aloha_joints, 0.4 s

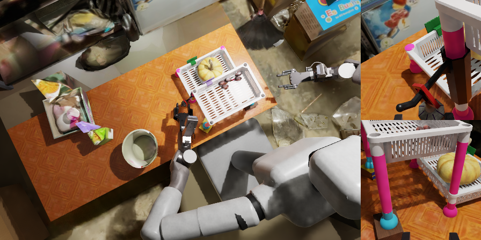R joints 55 84 -108 -95 59 -43 36, 322 -231 135, 36 89 -27, 93 -37 0, 43. L joints -43 74 98 -112 -48 -15 27, 426 224 104, 83 -40 -38, -50 -84 -21, 47. Camera 280 312 1258, 8 -4 -100, -46 -89 0
[-0.755, 1.289, 1.715, -1.957, -0.833, -0.254, 0.479, 0.67, 0.963, 1.467, -1.882, -1.654, 1.031, -0.744, 0.624, 0.61]

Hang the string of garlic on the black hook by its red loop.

[-0.749, 1.320, 1.718, -1.989, -0.827, -0.260, 0.485, 0.68, 0.963, 1.467, -1.882, -1.654, 1.031, -0.744, 0.624, 0.62]
